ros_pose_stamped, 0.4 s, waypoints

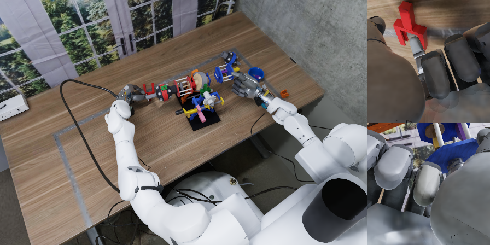R 504 -279 200, 50 78 37, -74 17 65, 67, tips -67 -116 238, -68 -200 238, -24 -130 145, -1 -129 144, 15 -131 138. L 705 37 49, -15 -64 -75, 92 18 -34, 38, tips -58 145 222, -59 194 222, -26 152 124, -7 162 127, 13 158 114. Camera -15 290 1093, 42 -27 -87, -54 -84 0
right_pose: {position: {x: 0.5039, y: -0.2788, z: 0.2004}, orientation: {x: -0.065, y: 0.557, z: 0.641, w: 0.525}}
right_gripper: {position: 0.0672}
right_thumb: {thumb_x: -0.0674, thumb_y: -0.1163, thumb_z: 0.2381}
right_index: {index_x: -0.0675, index_y: -0.1997, index_z: 0.2380}
right_middle: {middle_x: -0.0243, middle_y: -0.1302, middle_z: 0.1448}
right_ring: {ring_x: -0.0013, ring_y: -0.1291, ring_z: 0.1443}
right_little: {little_x: 0.0151, little_y: -0.1315, little_z: 0.1384}
left_pose: {position: {x: 0.7050, y: 0.0373, z: 0.0488}, orientation: {x: 0.549, y: 0.757, z: -0.326, w: 0.137}}
left_gripper: {position: 0.0379}
left_thumb: {thumb_x: -0.0576, thumb_y: 0.1452, thumb_z: 0.2223}
left_index: {index_x: -0.0586, index_y: 0.1937, index_z: 0.2222}
left_middle: {middle_x: -0.0257, middle_y: 0.1521, middle_z: 0.1244}
left_ring: {ring_x: -0.0074, ring_y: 0.1620, ring_z: 0.1271}
left_little: {little_x: 0.0135, little_y: 0.1577, little_z: 0.1137}

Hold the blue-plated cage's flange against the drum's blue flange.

right_pose: {position: {x: 0.5067, y: -0.2661, z: 0.1943}, orientation: {x: -0.067, y: 0.555, z: 0.642, w: 0.525}}
right_gripper: {position: 0.0249}
right_thumb: {thumb_x: -0.0675, thumb_y: -0.1161, thumb_z: 0.2381}
right_index: {index_x: -0.0674, index_y: -0.1993, index_z: 0.2380}
right_ring: {ring_x: -0.0013, ring_y: -0.1291, ring_z: 0.1444}
left_pose: {position: {x: 0.7051, y: 0.0372, z: 0.0490}, orientation: {x: 0.550, y: 0.757, z: -0.326, w: 0.137}}
left_gripper: {position: 0.0372}
